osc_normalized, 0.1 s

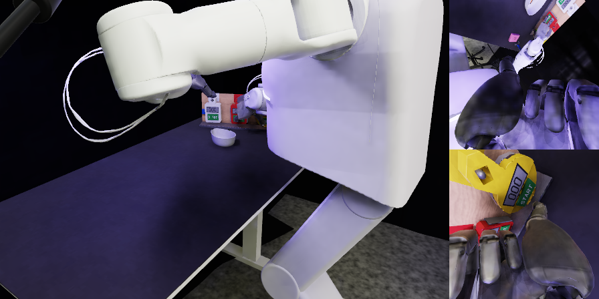R 494 -352 48, 17 -82 -54, -98 -16 -7, 92, tips -57 -46 199, -58 -153 199, -21 -78 100, -1 -80 94, 19 -82 88. L 346 62 307, 20 -77 -61, 6 -61 79, 93, tips -46 52 201, -47 162 199, -12 79 104, 7 80 96, 27 83 87. Camera -261 777 498, 57 -72 -40, -78 -62 0

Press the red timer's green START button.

[0.001, -0.006, -0.001, 0.000, 0.000, 0.000, -1.00, 0.000, 0.000, 0.000, 0.000, 0.000, 0.000, 0.000, 0.000, 0.000, 0.000, 0.000, 0.000, 0.000, 0.000, 0.000, 0.000, 0.000, 0.000, 0.000, 0.000, 0.000, -1.00, 0.000, 0.000, 0.000, 0.000, 0.000, 0.000, 0.000, 0.000, 0.000, 0.000, 0.000, 0.000, 0.000, 0.000, 0.000]
